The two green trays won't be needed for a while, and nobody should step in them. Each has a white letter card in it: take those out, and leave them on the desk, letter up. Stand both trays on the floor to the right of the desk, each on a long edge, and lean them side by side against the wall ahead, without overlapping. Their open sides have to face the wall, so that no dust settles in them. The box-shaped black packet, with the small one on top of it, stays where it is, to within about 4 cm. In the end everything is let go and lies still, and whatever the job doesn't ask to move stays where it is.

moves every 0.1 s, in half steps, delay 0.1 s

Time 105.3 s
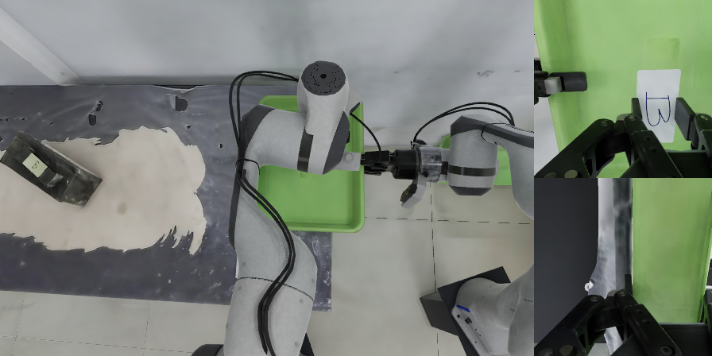C573 R525745324400500506500400500049e619650253 L508729329498600501400498509036e481652212

L504454480
L504460480
L504462480
L504464480
L504464480
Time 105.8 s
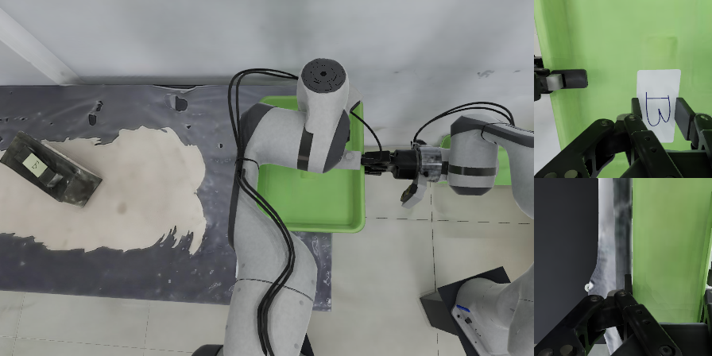C573 R525745324400499506501400500049e619650253 L508727329499600501400499509036e481652212

L503466484
L499476488
L496488494
L495500498
L497506501
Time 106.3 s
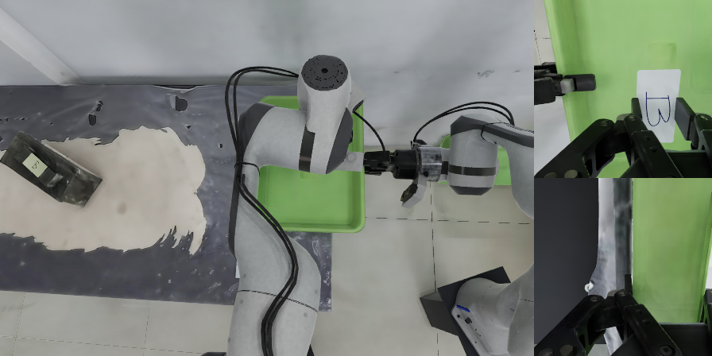C573 R525745324400500506500400500049e619650253 L509722327499600500401499511036e482651210

L498510504
L501508503
L503508503
L504508502
L504508502
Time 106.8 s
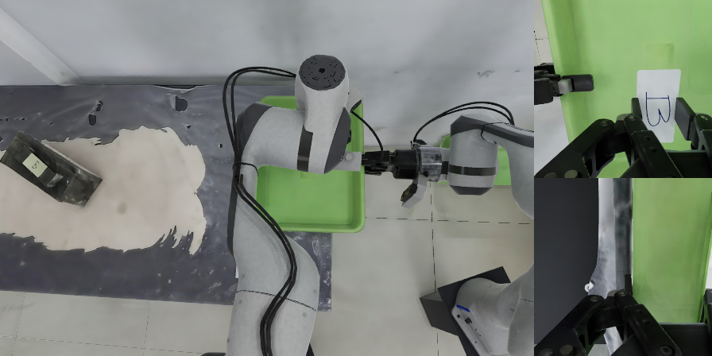C573 R525745324400500506500400500049e619650253 L508722327499600500401499511036e482651210

L504506502
L504502502
hold
hold
hold
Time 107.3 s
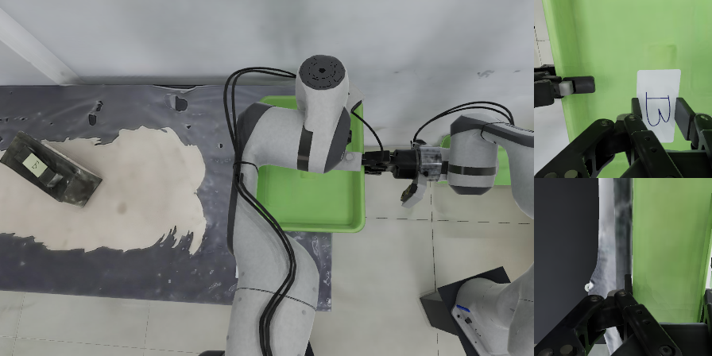C573 R525745324400500506500400500049e619650253 L509723327500600499401500511036e482651210

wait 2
R520488500 L488500503
R539476500498498504490 L476502505
R566462499498496504490 L463504504
R587446497499496508490 L454506506
R599430493499496513490 L448506503
R579428489498498514490 L458506501
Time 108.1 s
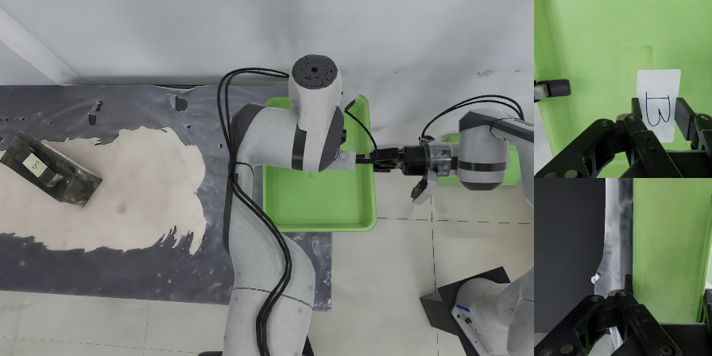C573 R532746326400503502497400500048e622650252 L505724327500600499401500510036e481651210

R579420480499498517490 L458504501
R579416474501496518490 L459504499
R590414470501496518490 L454504500
R573418473501498518490 L461502498
R577422473502500516490 L460502496
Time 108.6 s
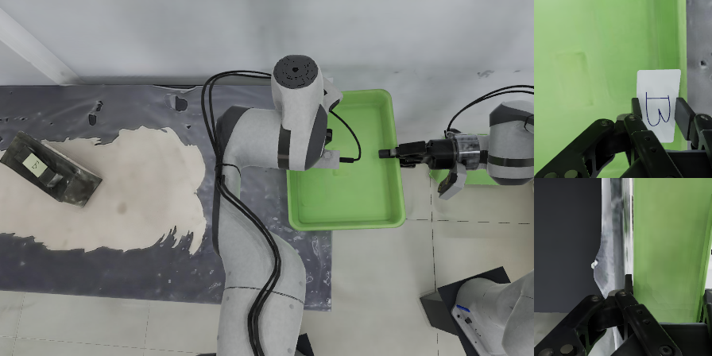C573 R547741326400504500496400502048e632650248 L498725328500600499401500510036e480651211

R581426470501500513490 L459502495
R592430471500498509490 L454504495
R575434474501500512490 L463502495
R577440479499502506490 L460502496
R577448479497504501490 L460502496
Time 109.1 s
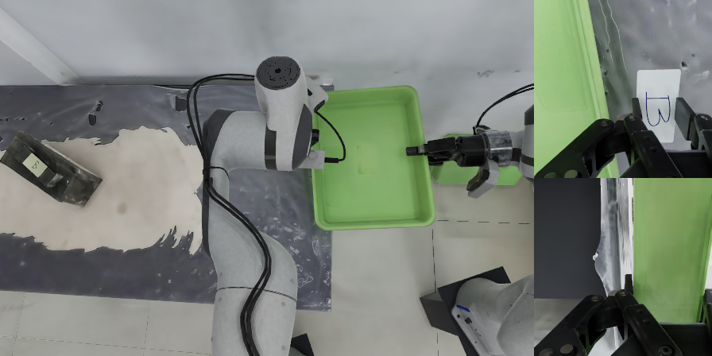C573 R562738326400506500494400503048e641650240 L491726329499600499401500510036e479651210

R587456481495504496490 L456502496
R569456487498506499490 L463502495
R568464495496510494490 L459502495
R569476502491512485490 L454504495
R565484502490510483490 L454504495
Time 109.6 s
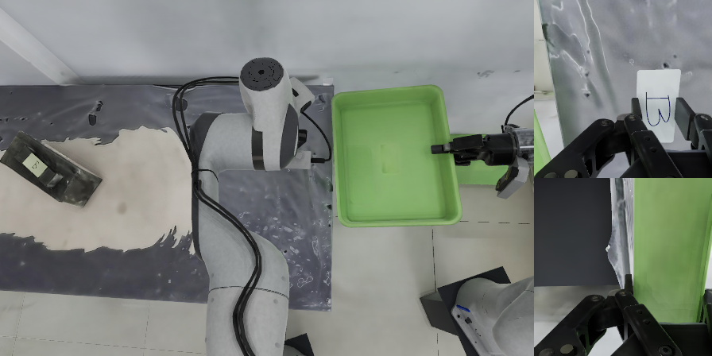C573 R577738326401514502486401509048e646651232 L484727329499600499401500510036e478651210

R562492508486512478490 L445504495
R557500514483512473490 L439506495
R547512518479514469490 L432506496
R538520519475514467490 L427508496
R524526519471514466490 L429512497
